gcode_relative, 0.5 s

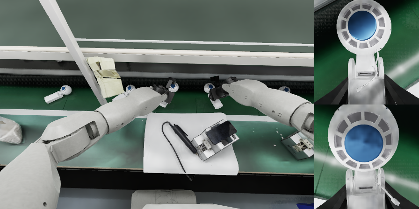R 692 -303 76, 29 8 -95, 28 -96 1, 43. L 684 -14 98, 48 -31 -82, -54 -84 0, 44. Base. Head 0 60. Camera 163 62 898, 50 -1 -87, -1 -100 1

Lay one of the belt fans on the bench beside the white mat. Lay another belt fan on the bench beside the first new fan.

T1 G91 G1 X-2.9 Y0.8 Z-2.1 A0.3 B0.5 C-0.2 S25.2
T2 G91 G1 X-70.4 Y105.3 Z5.8 A0.3 B0.3 C14.4 S25.1
